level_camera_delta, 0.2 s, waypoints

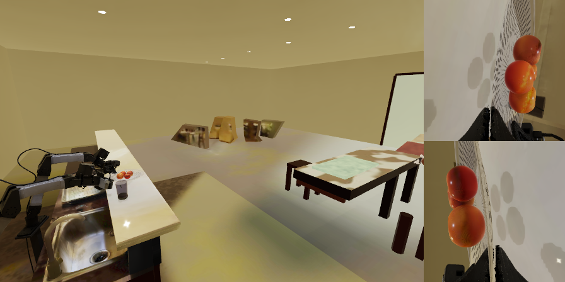R -652 564 1217, 50 36 79, -19 93 -30, 5. L -697 564 1352, 86 37 -36, 33 -93 -16, 4. Camera 848, 0 24 97, 100 0 0

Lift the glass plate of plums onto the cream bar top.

R497490521508491487495 L508518513506498500496
